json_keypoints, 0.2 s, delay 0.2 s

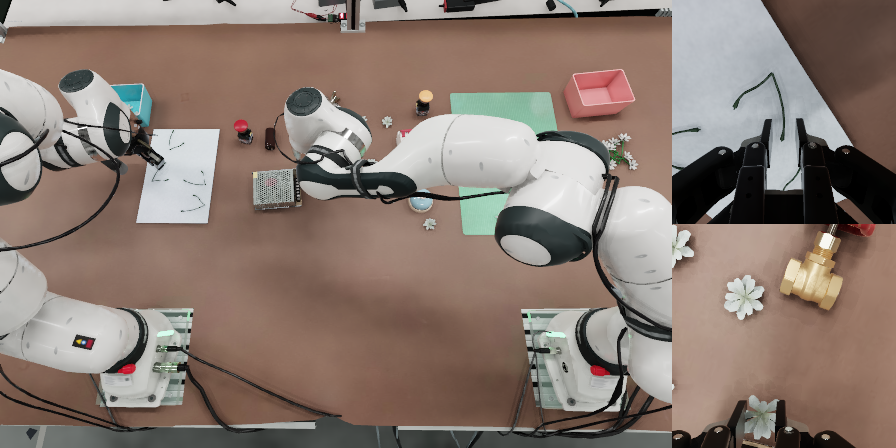R 413 108 45, 1 1 -100, -95 -32 -1, 24. L 476 560 36, 0 0 -100, 58 82 0, 23. Camera -53 25 1032, 33 3 -94, 0 -100 -3
{"right": {"points": [411.7, 107.6, 164.7, 433.6, 115.6, 44.9, 391.7, 101.3, 44.5]}, "left": {"points": [476.4, 560.0, 155.8, 488.4, 577.0, 35.7, 463.8, 542.2, 35.8]}}

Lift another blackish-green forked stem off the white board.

{"right": {"points": [400.8, -13.4, 237.7, 409.8, -10.1, 117.7, 390.4, -15.1, 117.8]}, "left": {"points": [476.5, 559.9, 155.6, 488.3, 576.6, 35.5, 464.1, 542.3, 35.6]}}
